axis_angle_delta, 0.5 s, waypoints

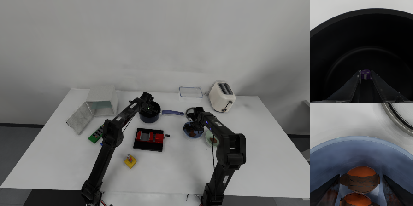R 408 -270 23, 24 6 -97, 23 -97 0, 52. L 565 41 47, 50 -24 -83, -42 -91 0, 13. Camera -80 8 824, 68 -1 -73, 3 -100 3

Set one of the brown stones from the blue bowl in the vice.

right position: 0.0 0.0 0.0; rotation: 0.54 0.68 0.50 0.1; gripper: 3.9
left position: 0.0 0.0 -0.1; rotation: -0.07 0.81 0.58 0.1; gripper: 2.8
